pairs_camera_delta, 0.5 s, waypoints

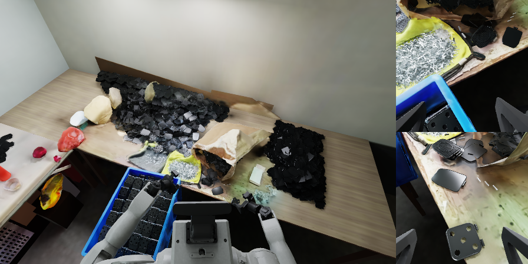R 281 459 1320, -59 -13 80, 74 -50 46, 89. L -142 329 1274, 50 6 87, 70 56 -44, 72. Camera 1389, 3 -65 -76

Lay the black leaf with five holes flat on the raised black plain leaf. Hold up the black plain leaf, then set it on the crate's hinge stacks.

R: position x=+6 y=+31 z=+49 rotation rx=-3.5 ry=-9.9 rz=-13.6 grip=-5 | L: position x=+158 y=+35 z=+74 rotation rx=-0.2 ry=+16.9 rz=+23.1 grip=-1
